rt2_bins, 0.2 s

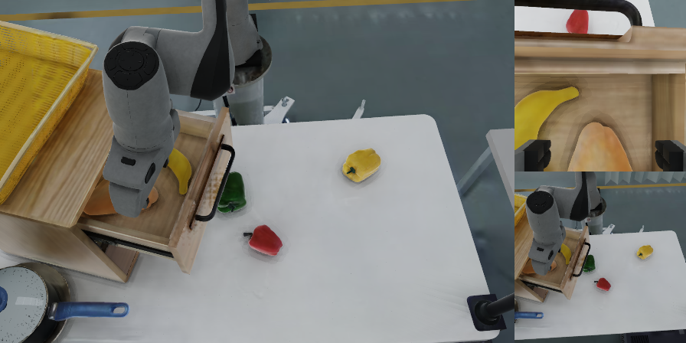R 602 -160 307, 7 -13 -99, 93 -34 11, 78. Camera 981 12 997, -48 2 -88, 9 100 -2

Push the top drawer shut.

0 133 150 137 124 133 128 0
